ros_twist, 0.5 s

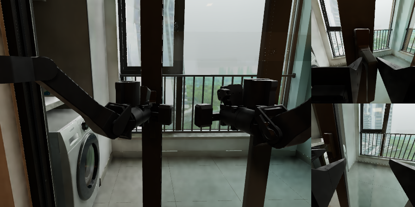R 423 -186 232, 96 26 -3, 26 -97 0, 86. L 485 8 218, 94 -34 -5, -34 -94 -2, 24. Camera -139 6 365, 98 -2 -20, -2 -100 0

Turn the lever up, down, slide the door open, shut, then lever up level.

right_twist: {linear: {x: 0.000, y: 0.000, z: 0.000}, angular: {x: 0.00, y: 0.00, z: 0.00}}
right_gripper: {position: 0.086}
left_twist: {linear: {x: -0.001, y: 0.050, z: -0.001}, angular: {x: 0.00, y: 0.01, z: 0.02}}
left_gripper: {position: 0.014}
